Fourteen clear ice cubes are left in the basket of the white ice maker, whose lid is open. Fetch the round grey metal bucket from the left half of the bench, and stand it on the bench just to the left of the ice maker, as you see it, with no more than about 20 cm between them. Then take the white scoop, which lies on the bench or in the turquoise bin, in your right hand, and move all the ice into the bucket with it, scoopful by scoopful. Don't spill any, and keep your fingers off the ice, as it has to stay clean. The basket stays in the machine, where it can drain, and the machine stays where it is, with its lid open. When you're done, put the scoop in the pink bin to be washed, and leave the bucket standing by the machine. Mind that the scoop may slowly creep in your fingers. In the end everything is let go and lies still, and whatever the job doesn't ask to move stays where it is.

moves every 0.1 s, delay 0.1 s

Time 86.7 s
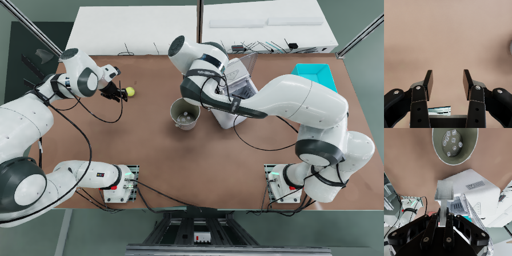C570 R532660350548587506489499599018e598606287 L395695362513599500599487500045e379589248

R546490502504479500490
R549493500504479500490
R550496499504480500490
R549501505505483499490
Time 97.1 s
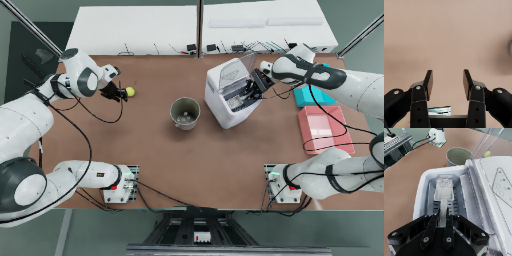C570 R573700369451586485460494591018e640589275 L395695362513599500599487500045e379589248

R514484510
R520480513
R523477513498501498490
R525475512497500497490
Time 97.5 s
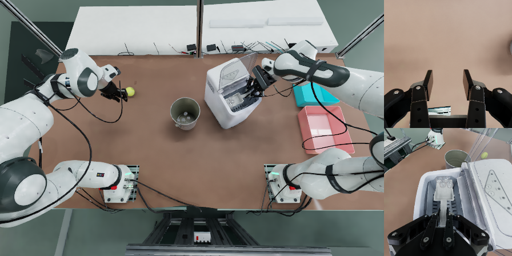C570 R574696371450585484461494592018e641589275 L395695362513599500599487500045e379589248

R523482509498500496490
R521492508499501494490
R520500505500501494490
R519505503500501493490
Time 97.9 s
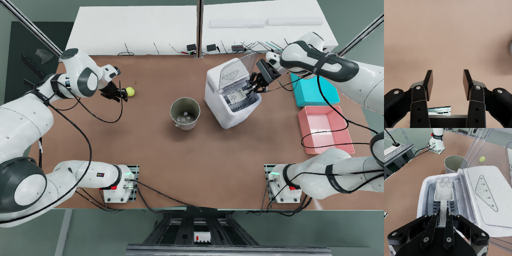C570 R575689373448583482461495592018e641589275 L395695362513599500599487500045e379589248

R519505503500501493490
R519504503500501493490
R516503503500501495490
R511501503500500497490
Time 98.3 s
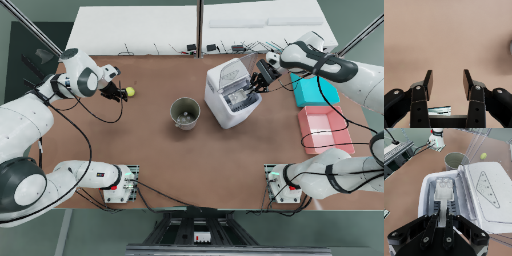C570 R577690373451585482461497592018e641589275 L395695362513599500599487500045e379589248

R506500501
hold
hold
hold
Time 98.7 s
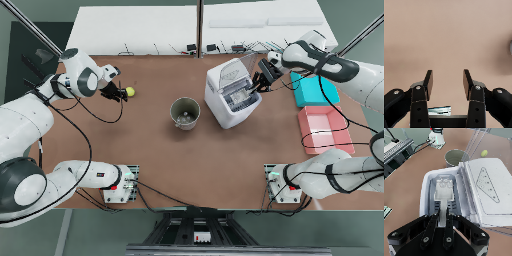C570 R580690374452586482461498592018e641589275 L395695362513599500599487500045e379589248

hold
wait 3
R500498500
R498495499499500501490
R492489495498500502490
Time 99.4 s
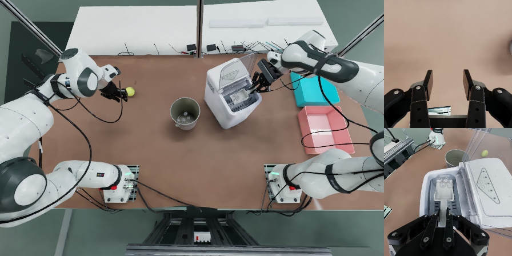C570 R580690373453586482461498592018e641589275 L395695362513599500599487500045e379589248

R487483492497501502490
R476481485497502503490
R467480478498503503490
R470483479498502504490
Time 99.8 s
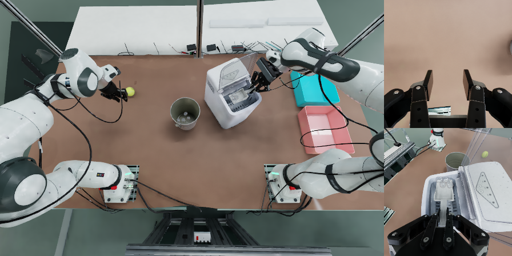C570 R576687372453586480462501592018e641589275 L395695362513599500599487500045e379589248

R466485474499505505490
R463487471499507506490
R466489473500508507490
R461491471501510507490
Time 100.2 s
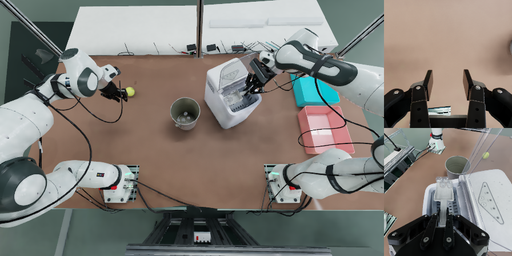C570 R567685367453586479464503593018e641589273 L395695362513599500599487500045e379589248

R458493471501513508490
R464494474501512507490
R462495473501512507490
R460495474501513507490
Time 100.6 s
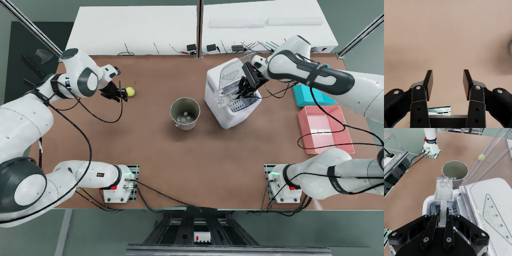C570 R556685361450585483472503596018e641589270 L395695362513599500599487500045e379589248

R466495478501512507490
R464495477501513506490
R462495477501514506490
R467495479501513506490
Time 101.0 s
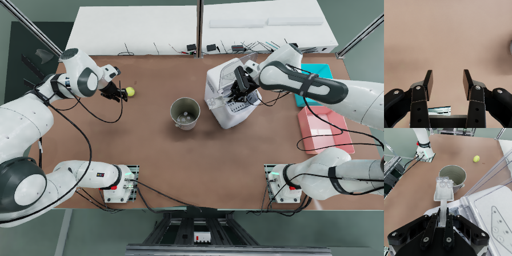C570 R545685357448584489482502598018e641588268 L395695362513599500599487500045e379589248

R464495478501513506490
R463495479501514506490
R468495482501513505490
R465497485501513505490
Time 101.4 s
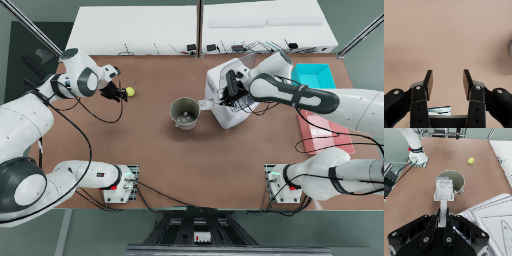C570 R533685352446584496494501600018e639588267 L395695362513599500599487500045e379589248

R462499489500513504490
R464502493500513504490
R460506498500513503490
R455507503501513503490
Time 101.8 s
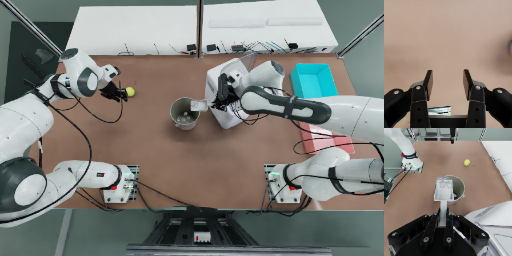C570 R522684348444583502505501600018e636588267 L395695362513599500599487500045e379589248

R455507507501512502490
R453509510501512502490
R452511512501512501490
R464509512502510501490
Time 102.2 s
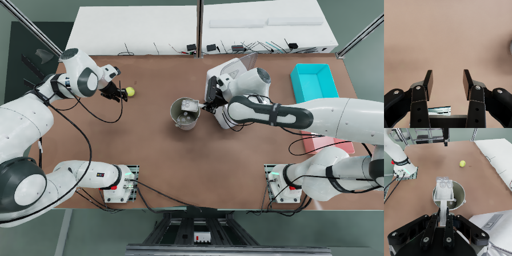C570 R510686347444583508516502599018e629590270 L395695362513599500599487500045e379589248

R469516510501509499490
R474522509501509498490
R477531508501508496490
R479539507501507495490
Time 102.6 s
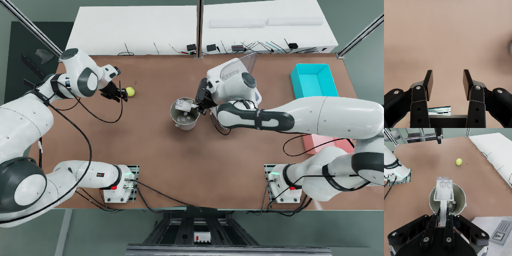C570 R501692349448584511525502597018e621592275 L395695362513599500599487500045e379589248

R483533506501505496490
R485534506501504496490
R488534507501502496490
R490533508501502495490
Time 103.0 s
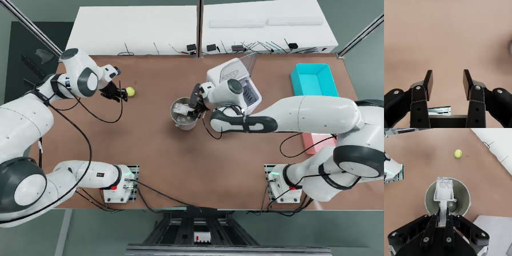C570 R497704349454588512529502596018e613596281 L395695362513599500599487500045e379589248

R492533508500501494490
R492524507499501489490
R492516506497501485490
R490508506496501482490
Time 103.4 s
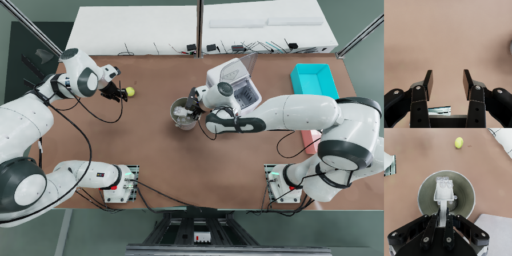C570 R496714350463592510530501595018e607600285 L395695362513599500599487500045e379589248

R488504506496500482490
R488507507497500482490
R489512507497500483490
R489516507497500483490
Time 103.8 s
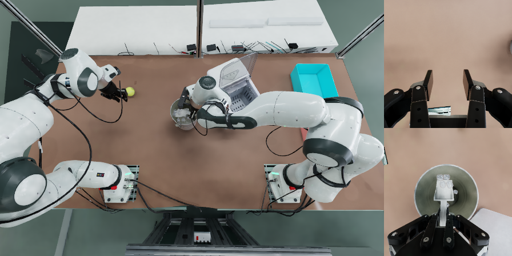C570 R495716350482598505530501595018e600605287 L395695362513599500599487500045e379589248

R488518506497500483490
R487519506497500484490
R485518506498499485490
R486513506499499489490
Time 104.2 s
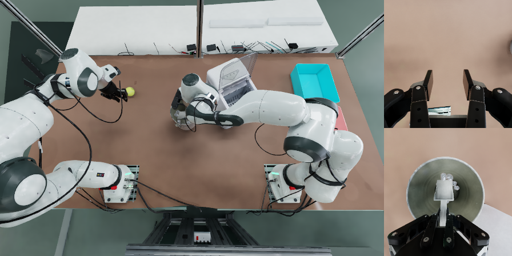C570 R495721350500600499531501595018e591613291 L395695362513599500599487500045e379589248

R487511506500499490490
R489509504499499489490
R494505502499499490490
R497503501500499492490
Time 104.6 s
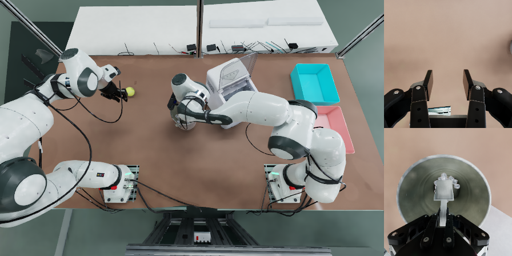C570 R493725351512599495531501595018e584622294 L395695362513599500599487500045e379589248

R499502500501498494490
R502501499501498494490
R504499497501498495490
R501499498501499496490
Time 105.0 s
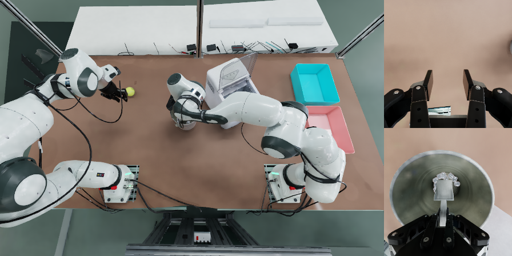C570 R495726351519598494531500595018e580627296 L395695362513599500599487500045e379589248

R499499498502499498490
R497499499
R496500498
R496500498
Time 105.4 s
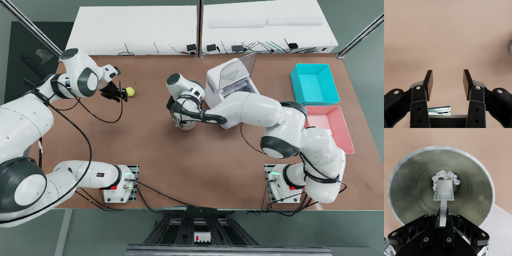C570 R496726351521598493531500595018e580628296 L395695362513599500599487500045e379589248

R496500498
R497500499
R497500499
hold
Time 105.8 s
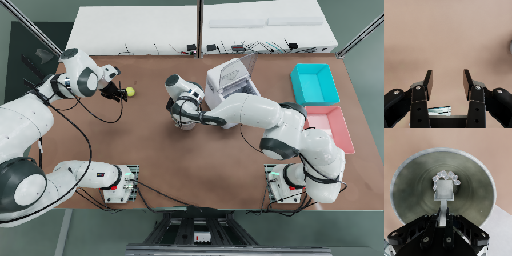C570 R495726350521598495530498595018e579628295 L395695362513599500599487500045e379589248

hold
R500501502
hold
hold
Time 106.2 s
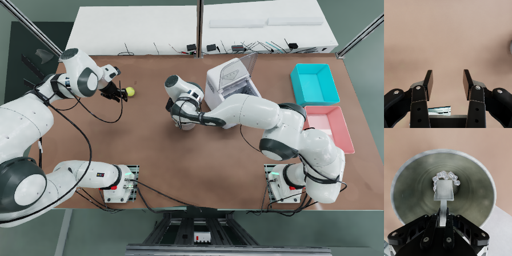C570 R495726351522598496530498595018e579628294 L395695362513599500599487500045e379589248

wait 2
R500493500
R501486500
R503467499
R507449498
R511430496499499501490
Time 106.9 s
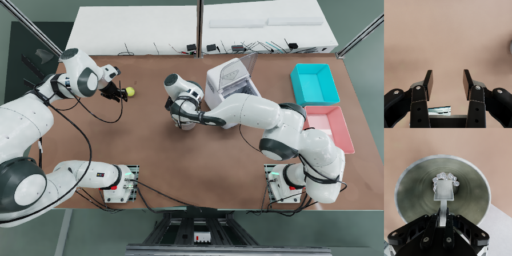C570 R494723351521598496530497595018e579628294 L395695362513599500599487500045e379589248

R513418495499498503490
R516412494500497504490
R518413493500495505490
R520424493499494503490
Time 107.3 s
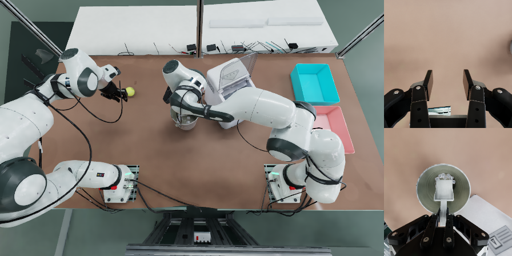C570 R495700352518598498530497595018e584621293 L395695362513599500599487500045e379589248

R521436492498493502490
R526450493497491497490
R530459495497490493490
R537463496496488488490
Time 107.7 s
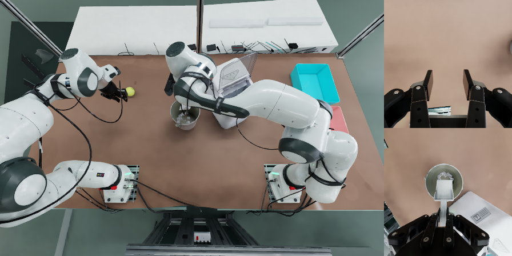C570 R500680352517599499525497597018e589614291 L395695362513599500599487500045e379589248

R541465496496487485490
R542468497496487484490
R540472498496486484490
R530481498497489487490
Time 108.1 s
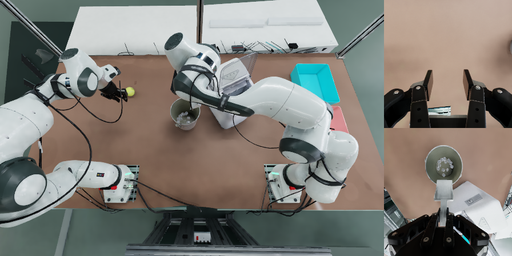C570 R514669351532595499514496599018e589614290 L395695362513599500599487500045e379589248

R530485498498488488490
R534486498499486488490
R529489496498488491490
R536487493498486493490
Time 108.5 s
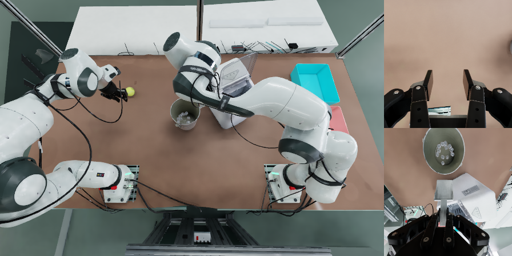C570 R523664353544590503503495600018e589614290 L395695362513599500599487500045e379589248

R544484491499483494490
R539486490499486495490
R543487488499483497490
R547489489500480498490
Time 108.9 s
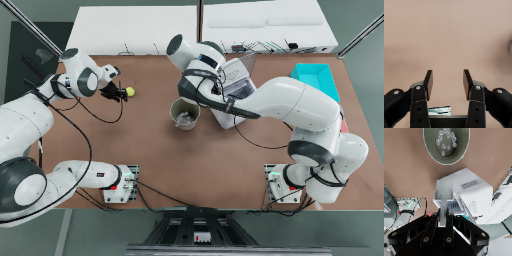C570 R531660355549587509491495599018e594608287 L395695362513599500599487500045e379589248

R554492490501477497490
R560493488502476497490
R563498491502479497490
R563502495502481497490
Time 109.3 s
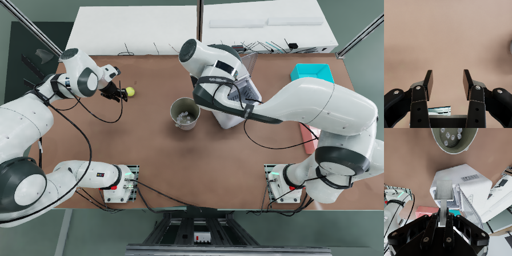C570 R542656356549585520473493596018e607598280 L395695362513599500599487500045e379589248

R552506495501485498490
R547510504501488498490
R544511513501489498490
R545512521501489498490
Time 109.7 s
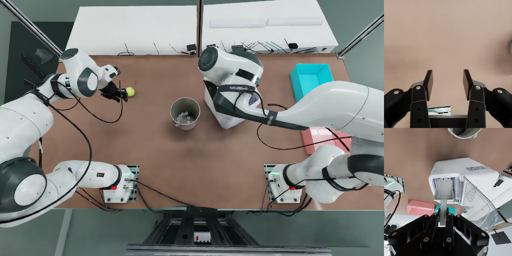C570 R555655358549582528462491592018e620592274 L395695362513599500599487500045e379589248

R535510514500491499490
R536511513500492499490
R537512513501493498490
R536512512501493498490
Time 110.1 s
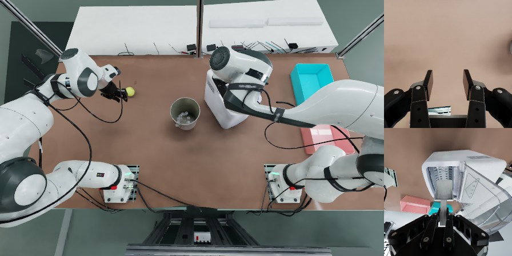C570 R565657366550580532457491590018e625591273 L395695362513599500599487500045e379589248

R538519512501494497490
R539526511501494497490
R537528508501494497490
R531533504500494499490
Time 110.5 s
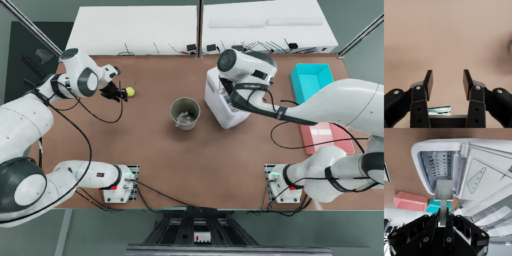C570 R574662373553577535455490589018e628590273 L395695362513599500599487500045e379589248

R525534499499495500490
R520532496499495501490
R517528494499495502490
R514524493499496504490
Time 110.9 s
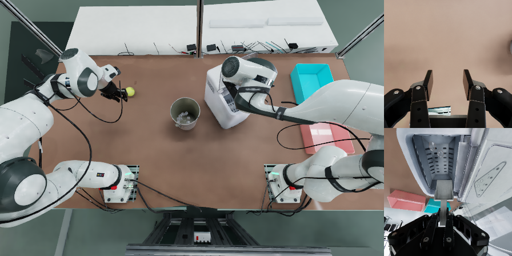C570 R579671377553576536453491588018e629590273 L395695362513599500599487500045e379589248

R512520493499496504490
R511516492499497504490
R511514491499497504490
R510513491499497504490
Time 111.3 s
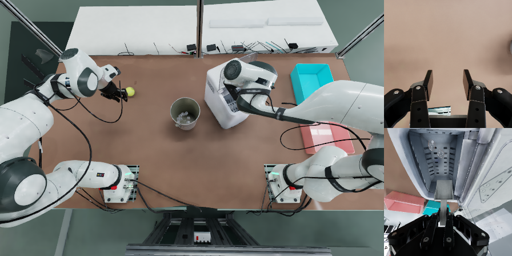C570 R581677378552577536451491587018e629590274 L395695362513599500599487500045e379589248

R510512491499497504490
R510512490499497504490
R510511490499498504490
R509508489499498504490
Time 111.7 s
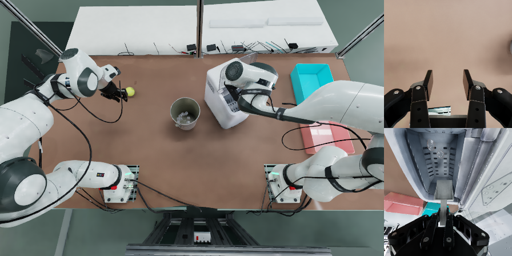C570 R581680378550578536451491587018e630590274 L395695362513599500599487500045e379589248

R508506489499498503490
R507504488499498503490
R507503488499498503490
R507503488499498503490
R507503488499498503490
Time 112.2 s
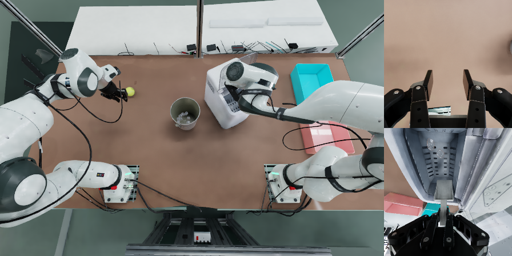C570 R582680379550579536451491587018e630590274 L395695362513599500599487500045e379589248

R507503488499498503490
R507503490
R505503493
R502503496
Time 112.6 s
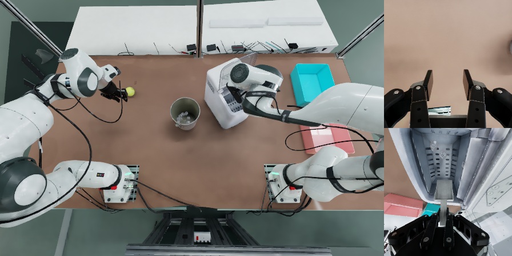C570 R583681376547580537450490586018e633589271 L395695362513599500599487500045e379589248

R499502499
R498502501
R497501502
R497501502
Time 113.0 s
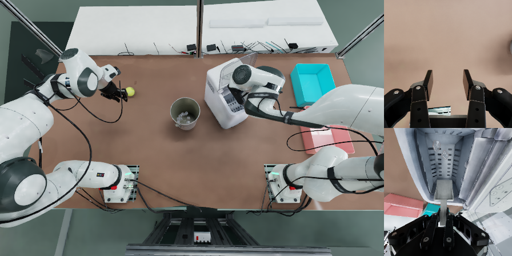C570 R584681375546580537449490586018e635589270 L395695362513599500599487500045e379589248

R497501502
R498501502
R497501502
R498501502
R498501502
R498501502
R498501502
R498501502
R498500501
hold
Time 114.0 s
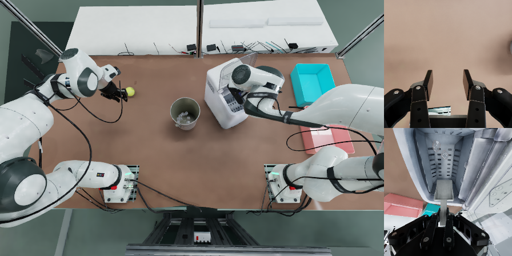C570 R584681376547580537449490585018e634589271 L395695362513599500599487500045e379589248

hold
hold
hold
hold
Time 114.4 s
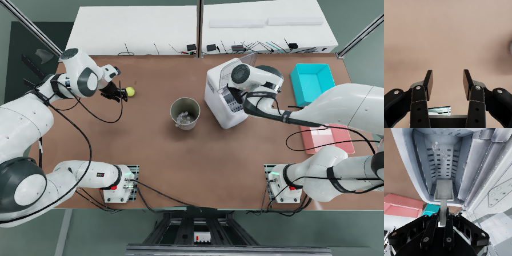C570 R583681376547580537449490586018e634589271 L395695362513599500599487500045e379589248

R500501498498501502490
R500503497497501504490
R498508496494502510490
R495514494491503515490
R495518494491504517490
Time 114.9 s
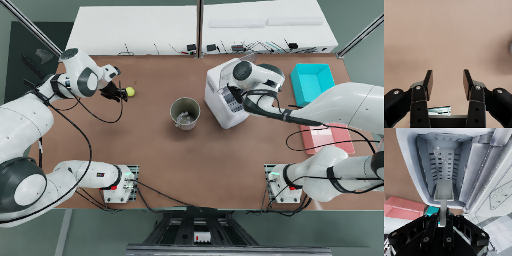C570 R582683374543585532452492587018e634589271 L395695362513599500599487500045e379589248

R496520494491503517490
R497522493494502513490
R498524492496501509490
R499527491498501506490
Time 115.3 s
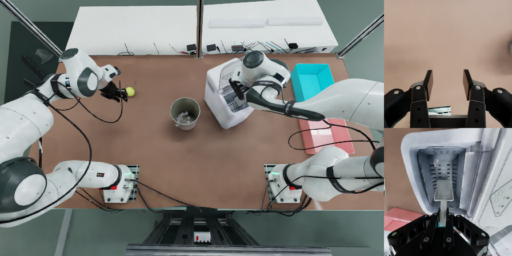C570 R580689374530593522456493590018e635589272 L395695362513599500599487500045e379589248

R499529491499501504490
R500528492498502506490
R501527493497503508490
R499523492495504510490
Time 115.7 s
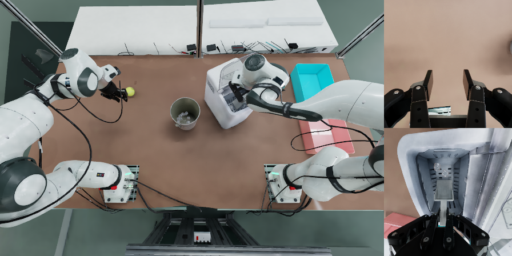C570 R579696372526595519458494590018e635589273 L395695362513599499599487500045e379589248

R498520490494504512490
R494516488494502512490
R492515487495501512490
R490514486495499512490
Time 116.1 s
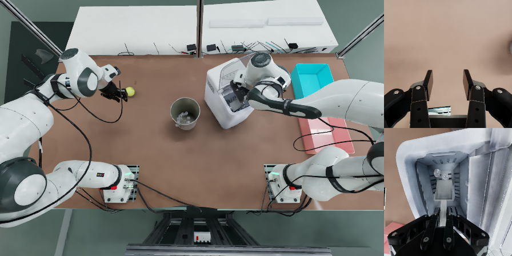C570 R577701371515598511462495592018e635589274 L395695362513599499599487500045e379589248

R490514486495499512490
R493510488496498512490
R496507491496497513490
R498504493496498514490
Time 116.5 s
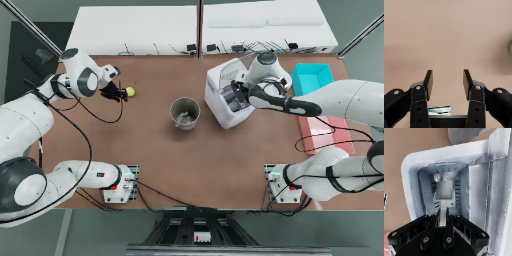C570 R573704368504600505461496592018e635589274 L395695362513599499599487500045e379589248

R500502493496499514490
R503500493496500514490
R504498492496500514490
R506496492496500515490
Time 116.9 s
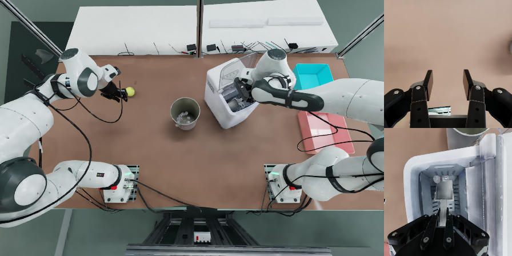C570 R572705369490600500461496592018e636589275 L395695362513599499599487500045e379589248

R507494493496500515490
R508493492496500516490
R507492492496501516490
R506491490495501516490
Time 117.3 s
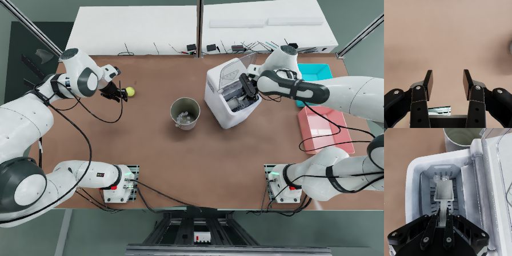C570 R573704371476597495461495592018e638589275 L395695362513599499599487500045e379589248

R506491488495501515490
R505491486494499515490
R504491486493498516490
R500490484493498513490
